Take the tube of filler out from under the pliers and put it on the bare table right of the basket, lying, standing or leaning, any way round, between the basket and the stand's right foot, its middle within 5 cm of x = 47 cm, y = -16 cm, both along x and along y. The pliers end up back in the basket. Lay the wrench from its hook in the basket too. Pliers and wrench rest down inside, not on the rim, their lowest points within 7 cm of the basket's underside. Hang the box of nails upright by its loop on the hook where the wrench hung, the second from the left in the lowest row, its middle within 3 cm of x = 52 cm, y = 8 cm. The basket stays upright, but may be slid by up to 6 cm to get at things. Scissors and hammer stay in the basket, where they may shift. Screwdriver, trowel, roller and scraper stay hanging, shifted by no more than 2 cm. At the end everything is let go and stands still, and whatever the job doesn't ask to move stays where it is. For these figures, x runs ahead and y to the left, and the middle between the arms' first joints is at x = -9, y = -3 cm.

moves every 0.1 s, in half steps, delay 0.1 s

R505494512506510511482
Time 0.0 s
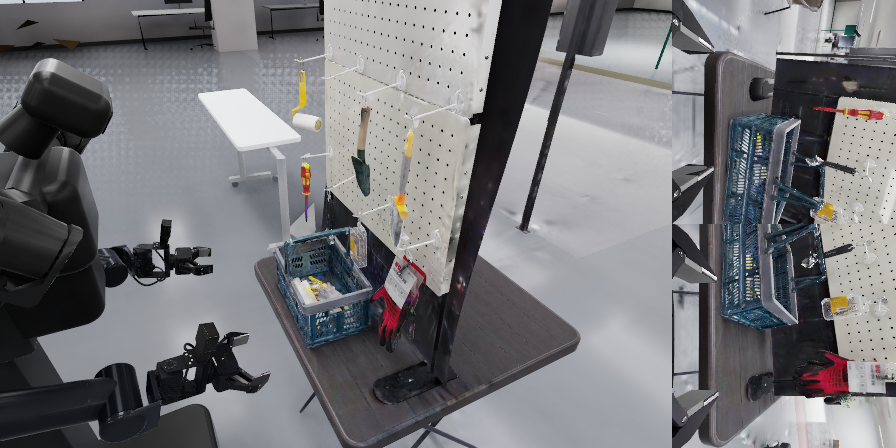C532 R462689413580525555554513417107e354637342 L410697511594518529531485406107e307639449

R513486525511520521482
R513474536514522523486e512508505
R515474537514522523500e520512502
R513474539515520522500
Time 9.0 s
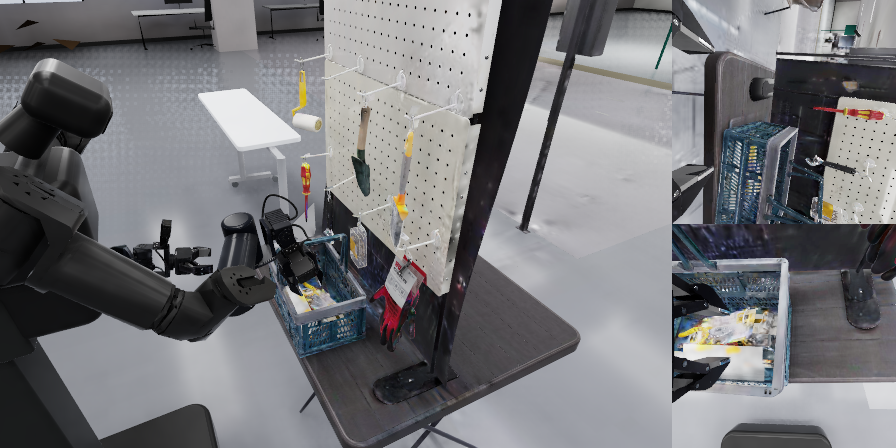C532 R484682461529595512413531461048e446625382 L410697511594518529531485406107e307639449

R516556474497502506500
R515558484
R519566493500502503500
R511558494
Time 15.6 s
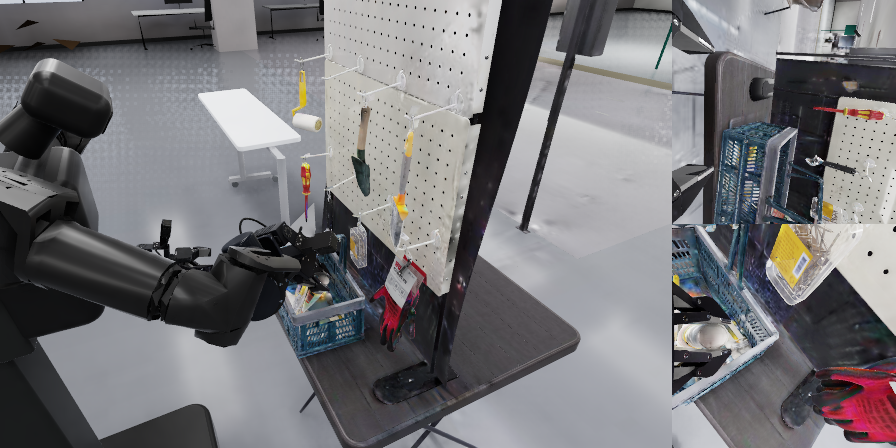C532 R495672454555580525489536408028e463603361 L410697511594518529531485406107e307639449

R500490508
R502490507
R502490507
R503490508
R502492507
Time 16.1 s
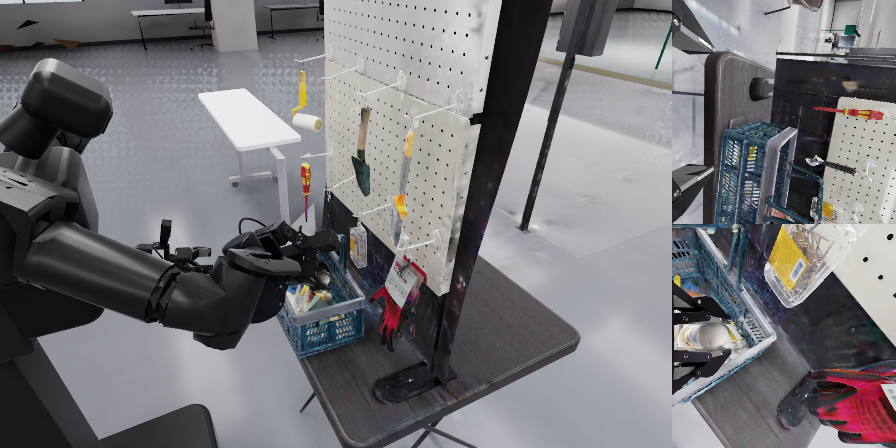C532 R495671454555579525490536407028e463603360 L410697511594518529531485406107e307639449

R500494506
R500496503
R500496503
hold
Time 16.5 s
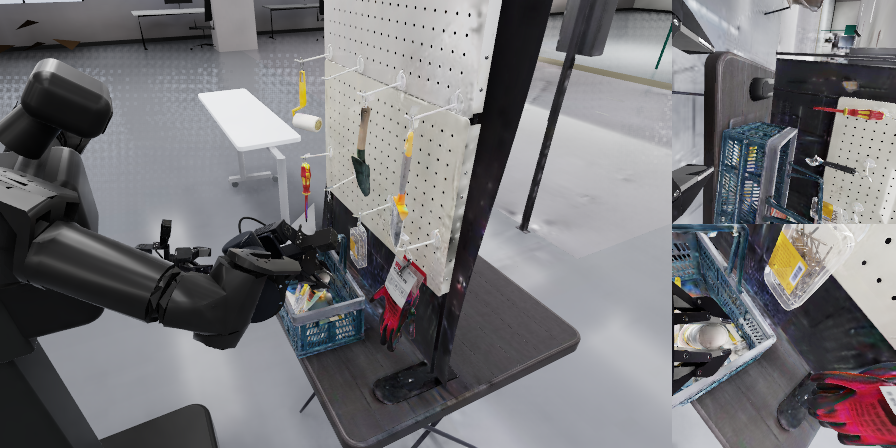C532 R495670454556579526490537408028e463603360 L410697511594518529531485406107e307639449

hold
hold
hold
R498464487499494486490 L514476496501500501460
R496428475499488472490 L528454493502500504460
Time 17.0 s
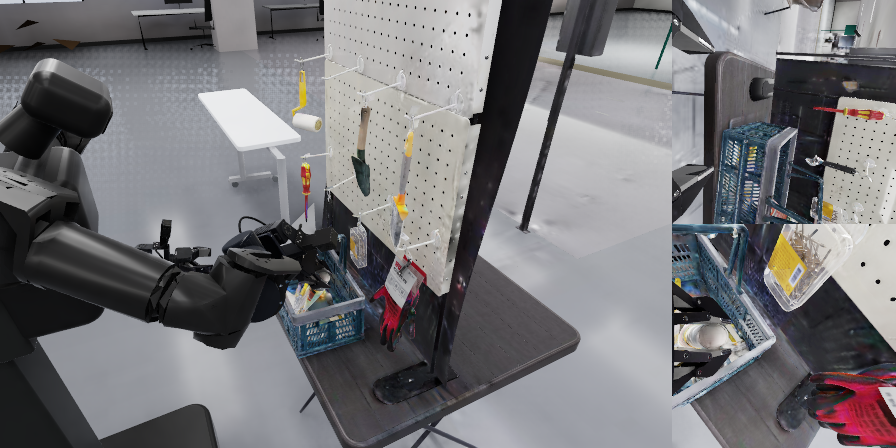C532 R495668454557578526492537408028e463602359 L411696511594518529532485406103e306639450

R494418468498486466490 L533440487501500501460e466482523
R493420466498486466490 L532440486501500501472e461480537
R493422466498486469490 L533444481502504504485
R495420466498486469490e497474449 L534442483502502504493
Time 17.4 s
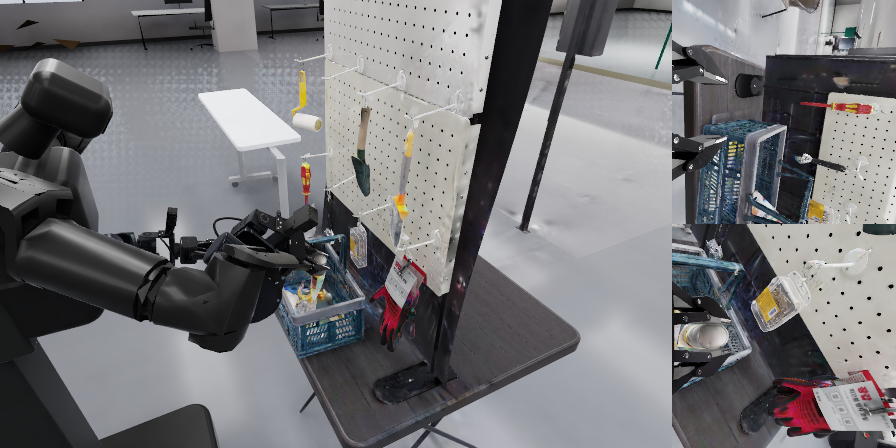C532 R494651449571562533511537408028e465595352 L418685510593520530533487407055e301636454

R494422465497486468490e494478446 L533440484e477488541
R494426465497488468490 L533440487503500503500e476488556
R491448462497488468490 L534444483503504506500
R489472461497488468490 L534440483
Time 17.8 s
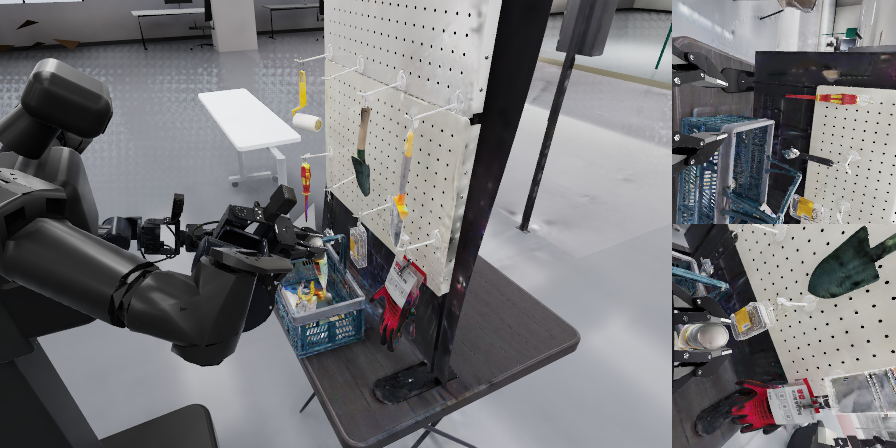C532 R492633443581542541529532410028e464590341 L424674507592523531534489407051e298634460

R488498454496488469490 L536436487501502501500e500500548
R486510453496488469490 L538436488e503502559
R486526450496488469490 L539436487504504501500
R486534450497488470490e466532448 L539440487503500503500
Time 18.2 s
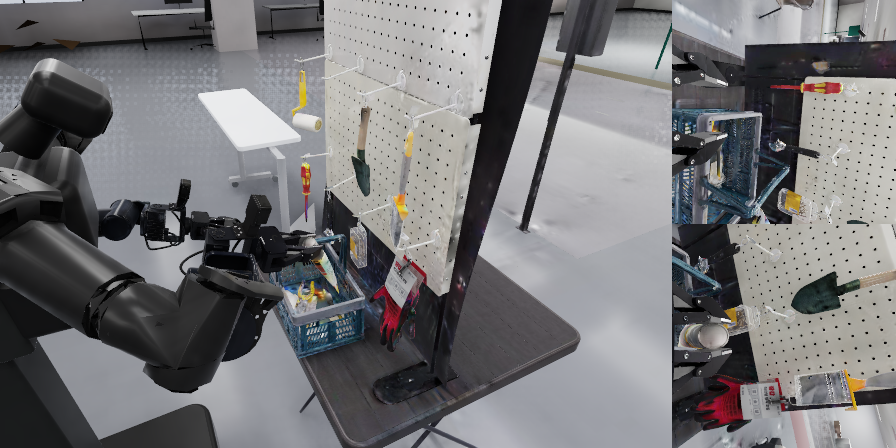C532 R489630435584520550546521414028e460591332 L431662505592525531534490406051e298635468

R489540447496490472490e465534452 L542440489
R490542448496490472490 L545442489503502500500e539524538
R495546455497492473490 L546448491501500501500e548526543
R498554458495494476490 L550450489504502501500
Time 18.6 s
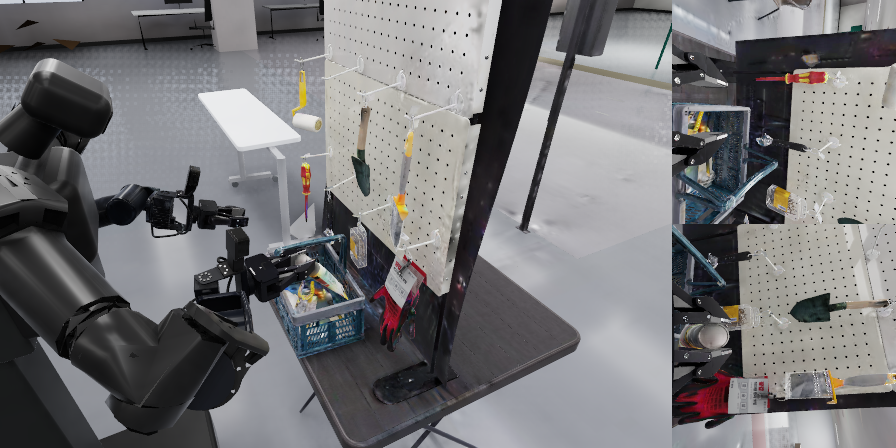C532 R486634427581500558558509419028e455596325 L438653503591528532535492407051e305639473

R506568473495494482490 L553454489
R514578488497496489490 L556458491503500500500
R510554495497498494490 L538472494
R513550501e489536512 L532474494
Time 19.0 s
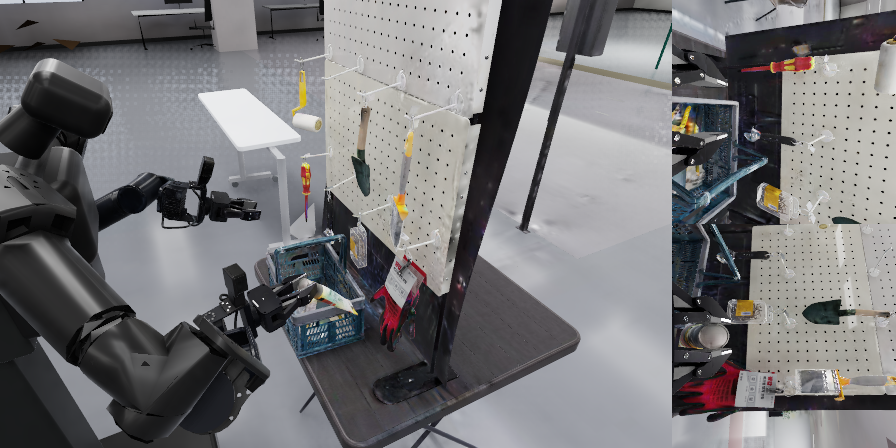C532 R487646423578492562562500421028e453603327 L448646502590529532535495406051e317645478

R520560507e487548523 L535486494500500500500e544510523
R523574507 L542484492501500501500e554512527
R516546503 L527488497
R519544506 L531488496
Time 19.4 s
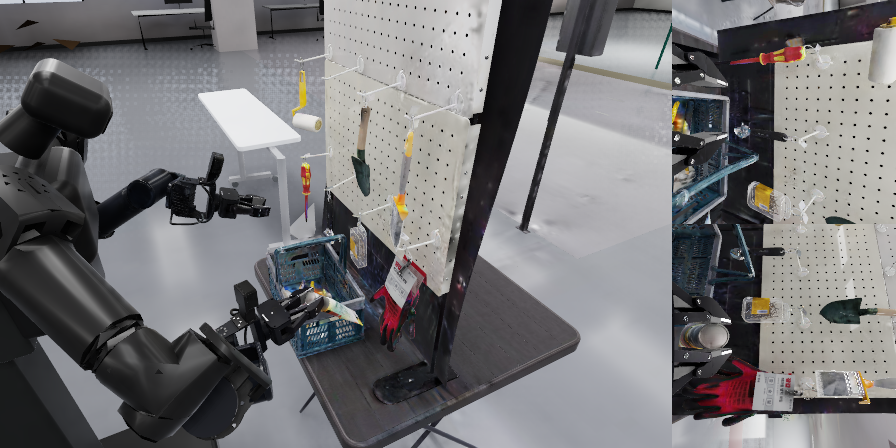C532 R491657425578491562562500422028e452611332 L454643501590530533535496407051e325647481

R530556511 L541492494500500503500
R529560513 L544488493
R535556515 L549486493e556504521
R541554521 L552492493501500501500e561500525
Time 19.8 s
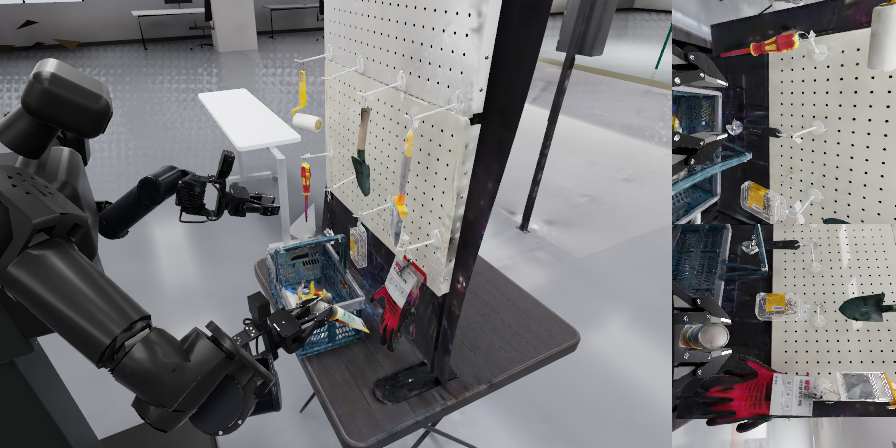C532 R496667428578491562562500422028e451618339 L461642500589531533536497407051e334649482

R533544517 L545492495
R535548515 L549490493501500501500
R541554518 L553494492
R529544513e468540536 L545490492501500501500e551494519
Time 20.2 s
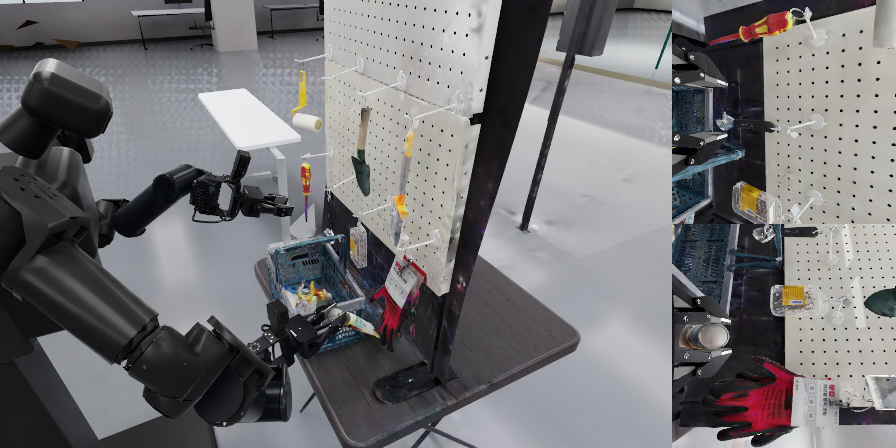C532 R504676433578491562562500422028e447625348 L471642499588533533536498407051e345649485

R497546489492502506490e480518495 L545494495e549490526
R477558469487504515490 L554496500503500503500
R479544473491502513490 L541496499
R476548476489500515490 L538496499
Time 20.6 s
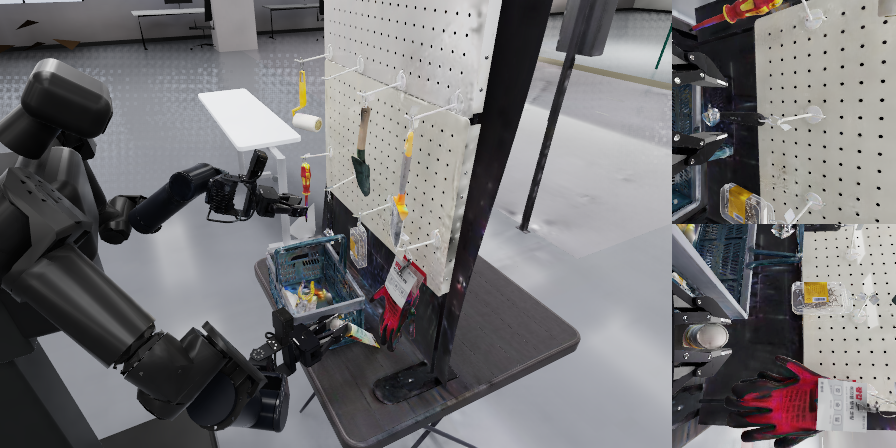C532 R504685432579498562562500421028e444629350 L480642498588534534536500407051e355648488

R469564472484500518490 L541504505e532486524
R469560472485500516490 L537502504e528484528
R476564479485500516490 L535504512
R481570483485500516490 L535508512
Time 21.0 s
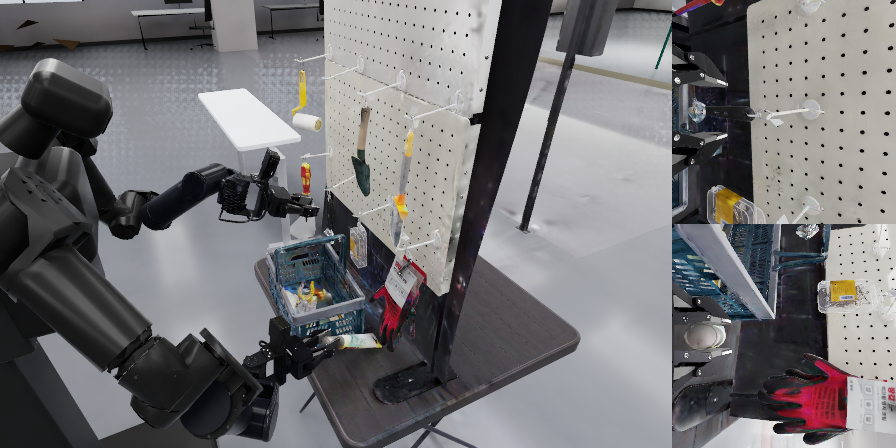C532 R500693429578510562562501421028e443629347 L486642499588534534536499407051e360646490

R482564484487500515490 L532510510
R488540489492500509490 L519504503
R494534492492500506490 L517502502e512488522
R495538493490500508490 L519502503e513486525
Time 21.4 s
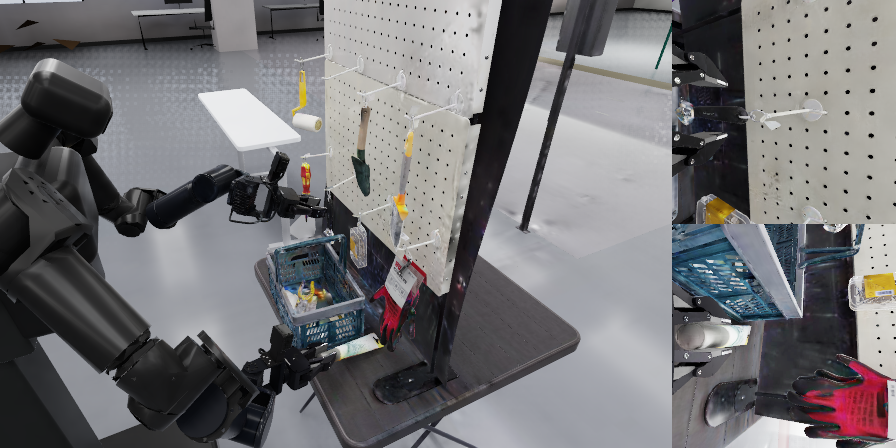C532 R497704427577522560562500421028e442630347 L492644501588534534536499407051e364644492

R495536493492500509490e487510496 L516504509
R495530493495500506490e487510496 L512502505
R498524490496502504490 L511502502
R500524492495502506490 L511502502
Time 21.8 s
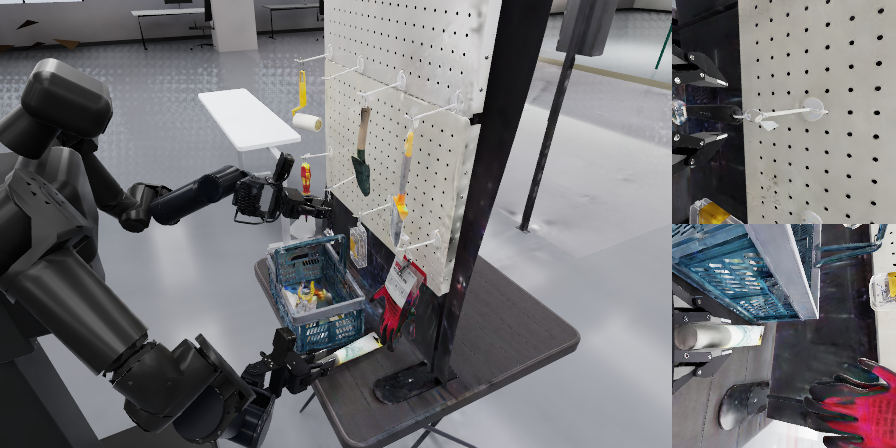C532 R497709427575528560562500422028e441631347 L495645502588534534537500407051e366642495

R498522493495502506490 L510502501e507490517
R498520493 L508502500e507488519
R500520494494500503490 L507500507
R498516493 L506500503
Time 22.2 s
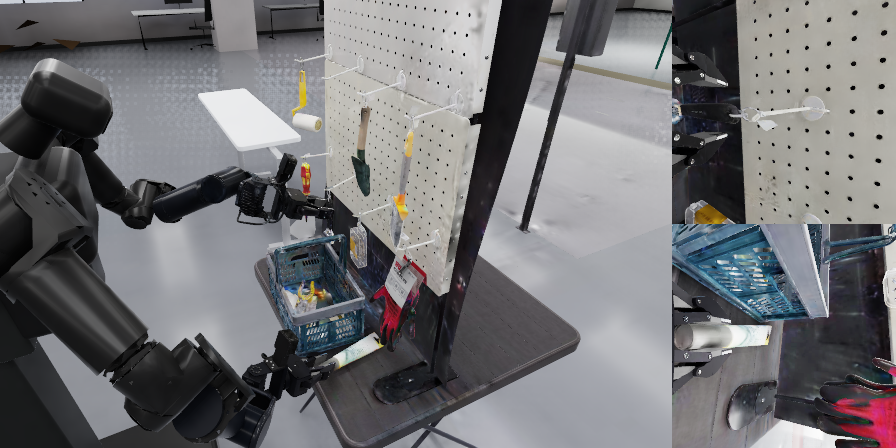C532 R496712427575531559562500421028e440632348 L497646502588534534536500407051e367641496

R500510494
R498508493
R498508493
R498508493
R500508494
R500506494
R500506494
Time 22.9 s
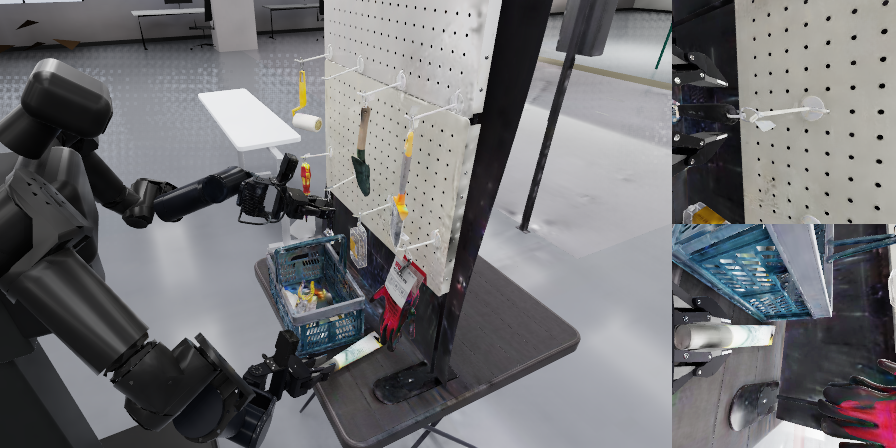C532 R497713427574532559562500422028e440632348 L497646503588534534536500407051e368641497

R498504496
R498504496
R498502496
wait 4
R500502500500500500540 L500500500501500501460
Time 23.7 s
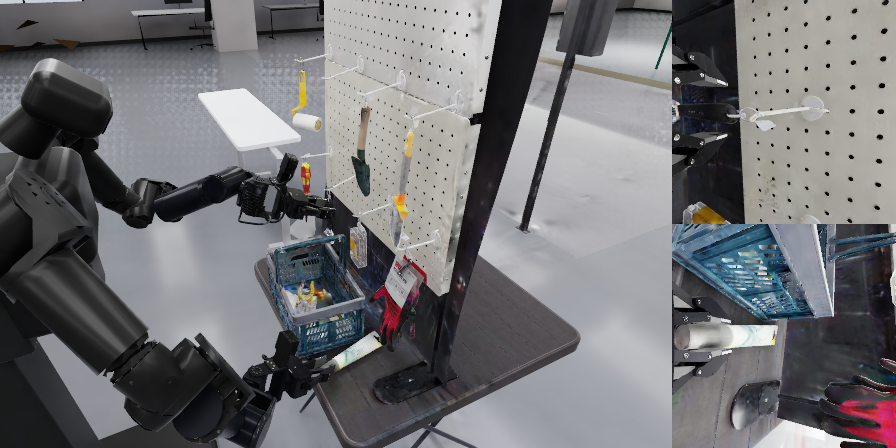C532 R497714426574532559562500421028e440632348 L497646502588534534536500407051e368641497

R500502500500500500540 L500500500501502501460
R500496503503500500540 L501500501500502500462
R503494506503500500536 L500502503500500500479
R496476496501500499524 L500502503501500501480
